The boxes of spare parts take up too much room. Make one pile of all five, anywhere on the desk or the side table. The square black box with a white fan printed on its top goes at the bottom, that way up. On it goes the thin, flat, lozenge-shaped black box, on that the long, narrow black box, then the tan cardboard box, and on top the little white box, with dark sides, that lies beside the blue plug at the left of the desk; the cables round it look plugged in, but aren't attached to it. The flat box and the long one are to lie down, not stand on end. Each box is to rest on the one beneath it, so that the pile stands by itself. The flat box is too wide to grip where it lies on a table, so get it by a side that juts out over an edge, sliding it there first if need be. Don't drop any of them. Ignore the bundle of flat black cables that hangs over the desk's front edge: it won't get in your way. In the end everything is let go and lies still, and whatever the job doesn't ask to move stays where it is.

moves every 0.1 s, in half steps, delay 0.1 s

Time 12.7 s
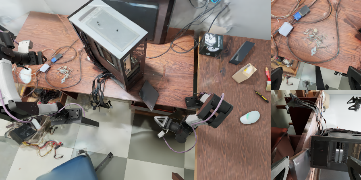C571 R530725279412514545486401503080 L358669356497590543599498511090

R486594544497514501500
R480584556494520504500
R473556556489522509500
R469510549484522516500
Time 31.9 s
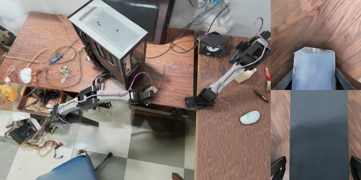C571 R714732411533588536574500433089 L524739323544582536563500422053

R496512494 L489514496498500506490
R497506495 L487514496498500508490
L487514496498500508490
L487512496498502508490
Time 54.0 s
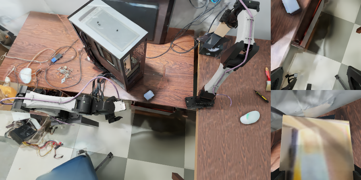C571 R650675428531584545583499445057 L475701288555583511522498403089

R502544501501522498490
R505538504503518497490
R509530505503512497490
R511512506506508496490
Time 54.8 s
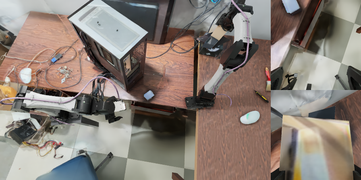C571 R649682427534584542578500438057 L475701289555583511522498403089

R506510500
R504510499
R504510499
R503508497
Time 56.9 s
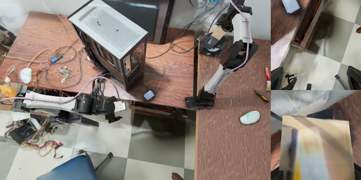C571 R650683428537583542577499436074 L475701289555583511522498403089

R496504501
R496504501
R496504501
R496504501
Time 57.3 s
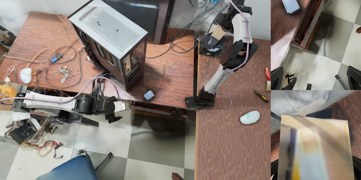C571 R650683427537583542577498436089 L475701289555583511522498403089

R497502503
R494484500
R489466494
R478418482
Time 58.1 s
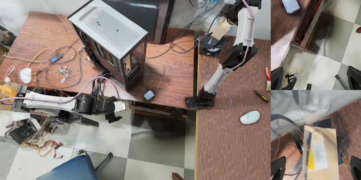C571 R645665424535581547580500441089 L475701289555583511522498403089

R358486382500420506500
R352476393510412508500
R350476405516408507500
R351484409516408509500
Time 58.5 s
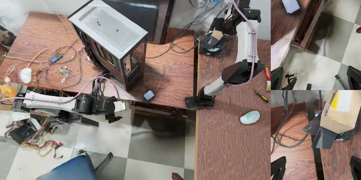C571 R624665403513585551597501474089 L475701289555583511522498403089

R349490409514406509500
R349500407512406508500
R351506401511406510500
R356522399510408509500
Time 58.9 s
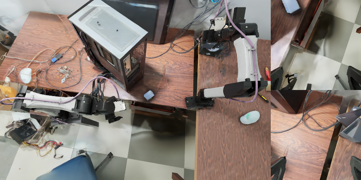C571 R602664387485582555598505520089 L475701289555583511522498403089

R361532398509408511500
R365546399509410511500
R369552405511410512500
R372562408512410514500
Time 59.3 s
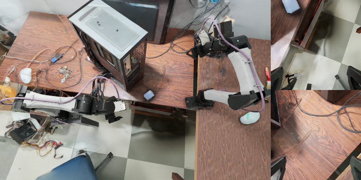C571 R581672370459581542578508562089 L475701289555583511522498403089

R375568413514412515500
R378574416513412517500
R378576416513412519500
R379578419514412521500
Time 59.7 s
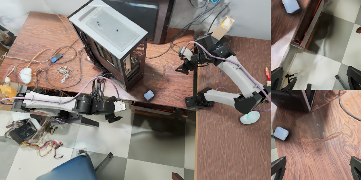C571 R563687355443580518542509590089 L475701289555583511522498403089

R377580418512412521500
R375582417512412521500
R375580417512412523500
R377578418511414525500
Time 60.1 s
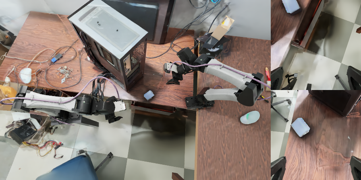C571 R546703340438578491497509600089 L475701289555583511522498403089

R382576417508416526500
R396564424507426525500
R410550433507434525500
R428520456505452525500
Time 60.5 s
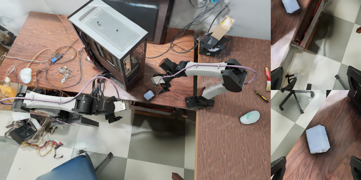C571 R531720327446577467457509590089 L475701289555583511522498403089

R440500470505464525500
R462488481502478520500
R478486484498486514500
R488486486495490509500
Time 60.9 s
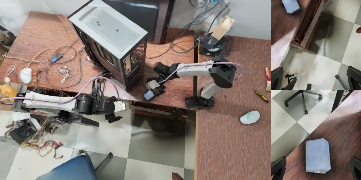C571 R523723324446575461443502582089 L475701289555583511522498403089

R490486486495492509500
R492488487494494506500
R494490487494496506500
R495492490494496504500
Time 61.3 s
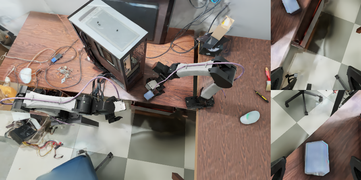C571 R523723323446573459441501581089 L475701289555583511522498403089

R496494492
R497496495
hold
hold
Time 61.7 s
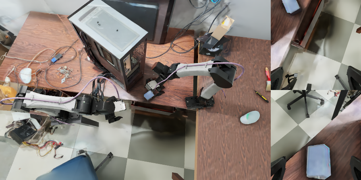C571 R522722322445571457439501580089 L475701289555583511522498403089

hold
hold
hold
R497520501500498500487
R494538500500496500487
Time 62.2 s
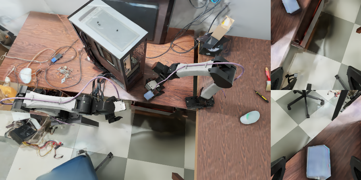C571 R522722322445571457439501579086 L475701289555583511522498403089

R494574500500494500492
R494600498502494501500
R501590496
R504568495
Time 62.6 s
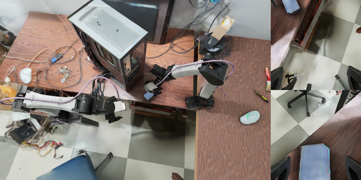C571 R520733322447572455438503578076 L475701289555583511522498403089

R501532498503498505500
R497518501503498505500
R505516497
R512514495
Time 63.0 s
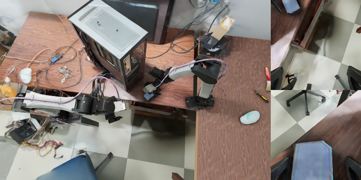C571 R519738323446571455437501578076 L475701289555583511522498403089

R513510494
R513510494
R513510494
R515510494
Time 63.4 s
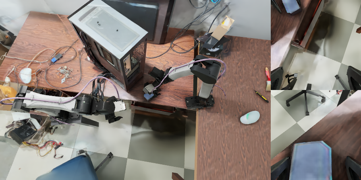C571 R519739323446571455437500577076 L475701289555583511522498403089

R515510494
R512508495
R505504497
hold
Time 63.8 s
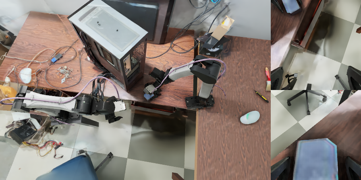C571 R521740322447572455436502577076 L475701289555583511522498403089

hold
hold
R502500501500500500460
R502500501500500500460
R500500500500500500460
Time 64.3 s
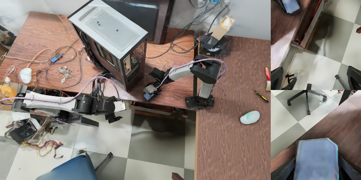C571 R521740322447571455436502577055 L475701289555583511522498403089

R502502501500500500460
R502500501500500500460
R502500501500500500460
hold
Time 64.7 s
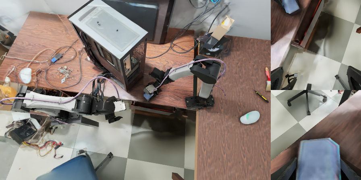C571 R521740322447571454436502577053 L475701289555583511522498403089

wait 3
R500486500
R500472500
R507436504
R509398511
R524362535504522506490
R540348559504544508490
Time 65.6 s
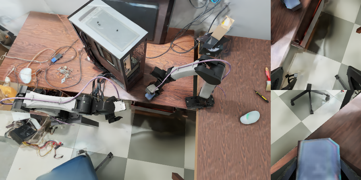C571 R524734321448572454436504577053 L475701289555583511522498403089

R572360576501564503490
R593386583497574495490
R605406585493580489490
R607410585491580489490
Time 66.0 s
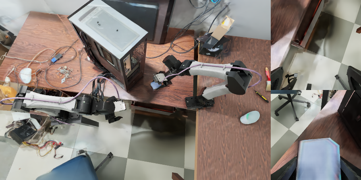C571 R533710334432569474461497592053 L475701289555583511522498403089

R609408584493580489490
R609406584492580491490
R606394589496580494490
R605386591497580495490
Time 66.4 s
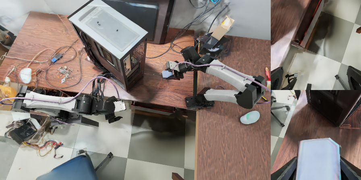C571 R550697347429570500501500600053 L475701289555583511522498403089

R606386587497578497490
R607390583497578497490
R614396583499580497490
R618402585499580497490
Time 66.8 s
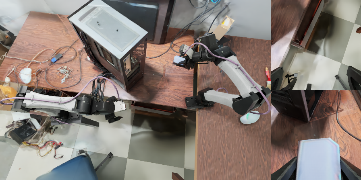C571 R566680363435571528540501592053 L475701289555583511522498403089

R622414590499582497490
R627424596499582497490
R630438599499582497490
R635444603503584499490
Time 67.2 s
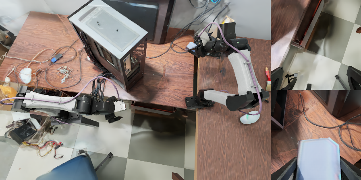C571 R584669378452572549573502568053 L475701289555583511522498403089

R636454605505584497490
R639460608508584496490
R643460616512584495490
R648456622515584494490
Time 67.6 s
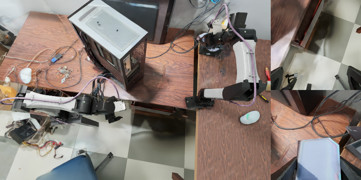C571 R604668393475577559594504535053 L475701289555583511522498403089

R651454623517586493490
R651452623519586494490
R653450619520586492490
R652450615520586492490
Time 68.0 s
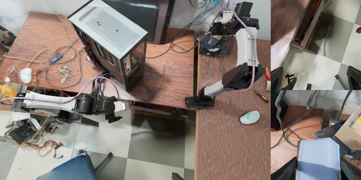C571 R625669410501579562600502497053 L475701289555583511522498403089

R638448600520578492490
R622450584520572492490
R593452556518556491490
R571456534515544492490
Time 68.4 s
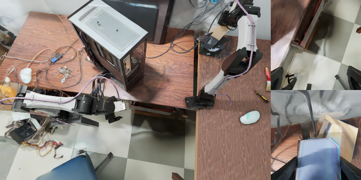C571 R642668426522577560594500466053 L475701289555583511522498403089

R549460512513530494490
R535460503511522493490
R527462500511518493490
R524462504511514493490
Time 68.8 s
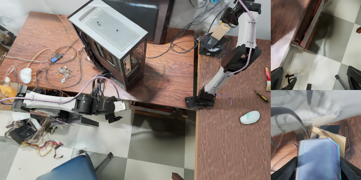C571 R647667428529577558590500456053 L475701289555583511522498403089

R522466505511512493490
R521466507511512493490
R519470506511510493490
R513478504508508494490
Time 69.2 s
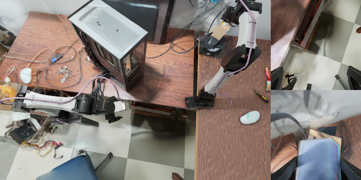C571 R648665428532575558588499453053 L475701289555583511522498403089

R509488505505504497490
R505492504
R503492505
R501496504
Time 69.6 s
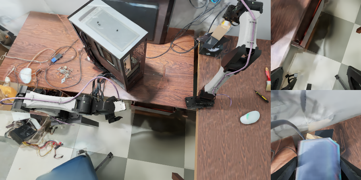C571 R650663429535573558587498450053 L475701289555583511522498403089

hold
hold
hold
hold
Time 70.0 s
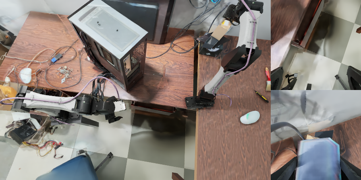C571 R650663429535573559587499450053 L475701289555583511522498403089

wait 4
R498512499500506500490
R498522499500514500490
R499538497500520500490
R500554494498522499490
R497548495498516499490
R498528493503512499490
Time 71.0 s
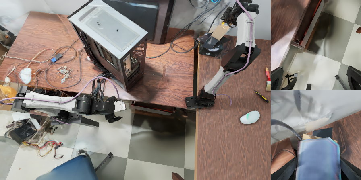C571 R651670429539574555583498444053 L475701289555583511522498403089

R500504494505508497490
R499504491503504497490
R496500486
R495500484
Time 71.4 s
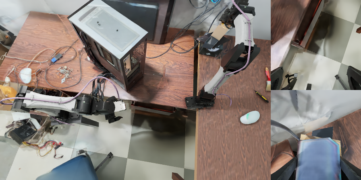C571 R651672431541573555581499441053 L475701289555583511522498403089

R493500483
R493500483
R493500483
R493500483
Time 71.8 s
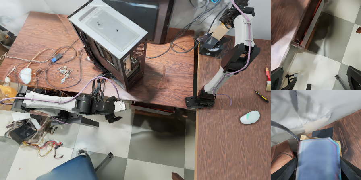C571 R651672431541572556581499441053 L475701289555583511522498403089

R494500485
R497502491
R498502493
R499502496
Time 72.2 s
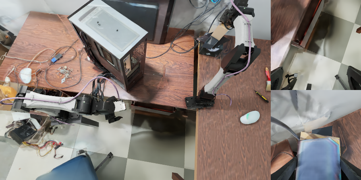C571 R651672429542572555581499441053 L475701289555583511522498403089

R499502496
hold
hold
hold
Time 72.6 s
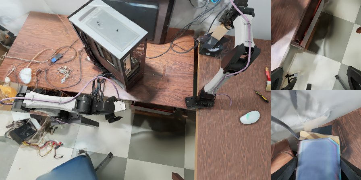C571 R650672429542572555581498441053 L475701289555583511522498403089

hold
hold
R500500500500500500538
R500500500500500500538
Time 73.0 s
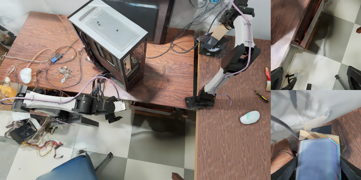C571 R650672429542573555581498441055 L475701289555583511522498403089

R500498500500500500532
hold
R501496504
R501496504
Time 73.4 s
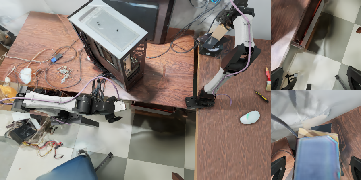C571 R650673428542573554581497441089 L475701289555583511522498403089

R501496504
R501496504
R501496504
R501476504
R501454504
R495414484
R488398465
R477444429491500503500
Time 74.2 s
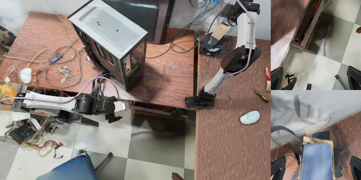C571 R650659428543569559581500441089 L475701289555583511522498403089

R470492406484500503500
R470530410479500506500
R479520430486502504500
R490508465493502502500
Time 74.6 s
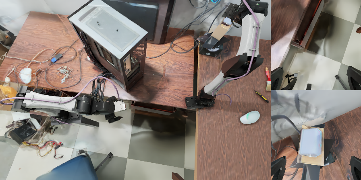C571 R646653415542571557581500441089 L475701289555583511522498403089

R496516486494502500500
R497522495491500501500
R499522497491500501500
R498518499494500500500
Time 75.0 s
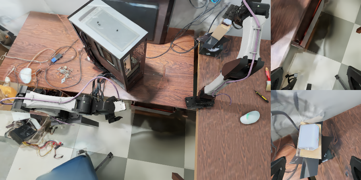C571 R645652413542571557580500441089 L475701289555583511522498403089

R498518499494500500500
R500516500
R500512500
R502508501
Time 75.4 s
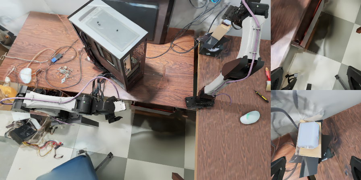C571 R645653412542572556580499441089 L475701289555583511522498403089

R502508501
R501506503
R501506503
R501504503
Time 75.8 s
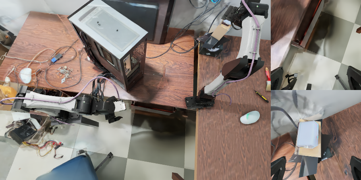C571 R645654412542572555580498441089 L475701289555583511522498403089

R501504503
R501504503
R501504503
hold
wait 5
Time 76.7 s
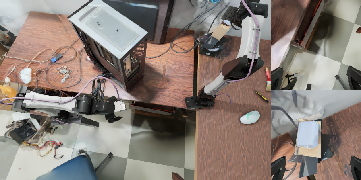C571 R645654412542572555580498441089 L475701289555583511522498403089

hold
hold
hold
hold
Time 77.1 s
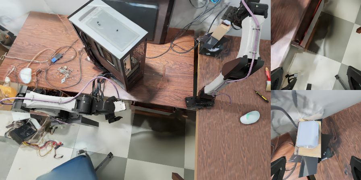C571 R645654412542572555580498441089 L475701289555583511522498403089

hold
hold
hold
hold
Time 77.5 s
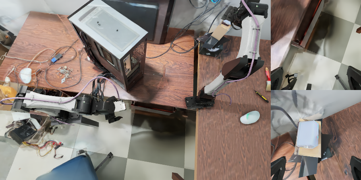C571 R645654412542572555580498441089 L475701289555583511522498403089

hold
hold
hold
hold
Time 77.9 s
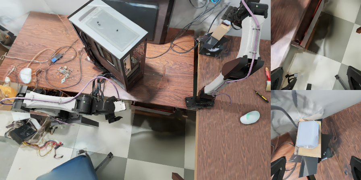C571 R645654412542572555580498441089 L475701289555583511522498403089

done
